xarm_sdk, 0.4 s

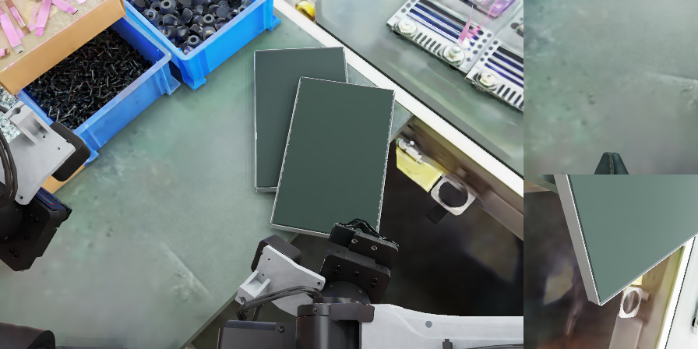R 129 -60 110, 68 -13 -73, 67 -30 68, 93. L 165 256 181, 32 -22 -92, -58 -82 -1, 0. Camera -4 -1 697, 38 6 -92, 2 -100 -6
right.set_servo_cartesian([129.1, -59.7, 109.9, 136.9, -6.8, 72.2])
right.set_gripper_position(804)
left.set_servo_cartesian([164.7, 255.9, 180.7, -179.7, -22.7, -35.3])
left.set_gripper_position(0)

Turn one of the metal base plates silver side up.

right.set_servo_cartesian([137.7, -50.1, 88.1, 132.2, -2.0, 79.2])
right.set_gripper_position(731)
left.set_servo_cartesian([162.5, 258.2, 193.7, -179.6, -26.3, -44.4])
